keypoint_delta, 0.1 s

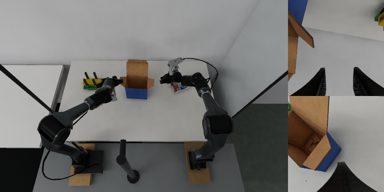R 111 834 569, -55 72 42, 78 28 55, 0. L -184 819 561, -4 58 81, -98 14 -14, 37. Camera 1014, 0 88 48, 100 0 0

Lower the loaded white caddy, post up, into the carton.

R531515505513499522515497520 L496497506508510496512493504
